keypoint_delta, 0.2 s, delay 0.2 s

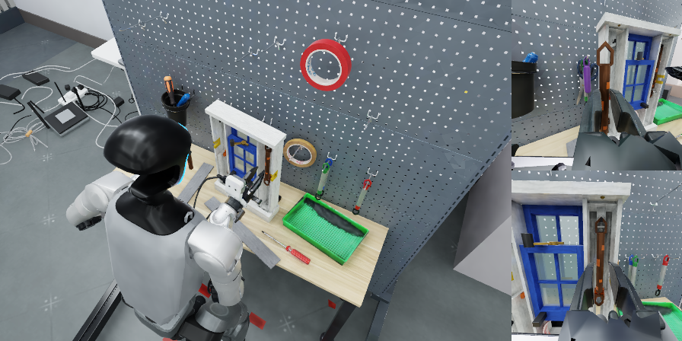R 10 749 614, 57 -27 77, 80 -2 -60, 19. L -210 774 713, 79 -23 57, 58 0 -81, 14. Camera 1014, 0 77 64, 100 0 0

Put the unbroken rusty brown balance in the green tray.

R506496508505501497498502503 L500500500492500512508500489
